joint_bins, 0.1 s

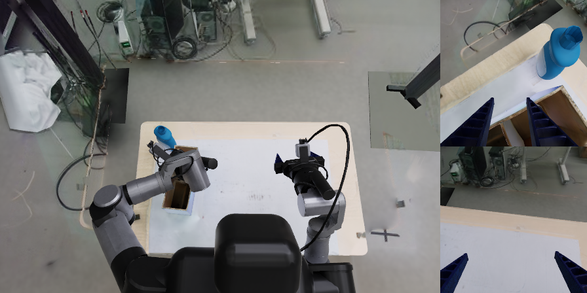R joints -10 -6 -6 -139 -14 87 -93, 434 -212 299, 79 14 -59, 16 -99 -1, 103. L joints -56 45 -58 -105 30 109 -28, 427 264 214, 37 52 -77, 82 -57 0, 42. Camera 57 31 1389, 35 1 -94, 1 -100 -1

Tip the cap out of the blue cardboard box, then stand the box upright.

128 128 128 128 128 128 128 255 109 127 100 125 148 128 95 102
